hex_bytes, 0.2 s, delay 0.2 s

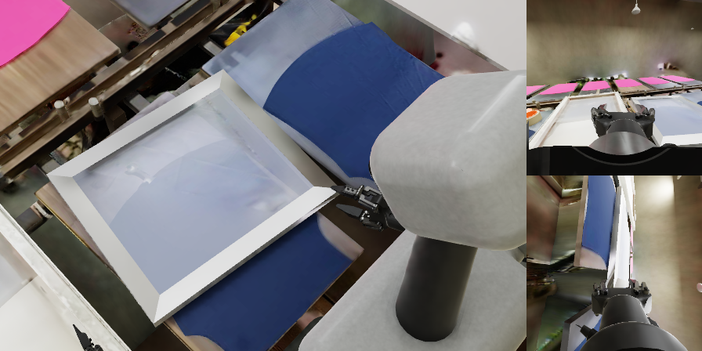R 159 1219 669, -82 30 50, -25 -95 15, 65. L -341 1031 304, -51 27 81, 85 0 53, 89. Camera 1266, 0 86 51, 100 0 0

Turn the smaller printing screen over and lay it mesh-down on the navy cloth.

7D47858E27C98047FB459800800800800800800000
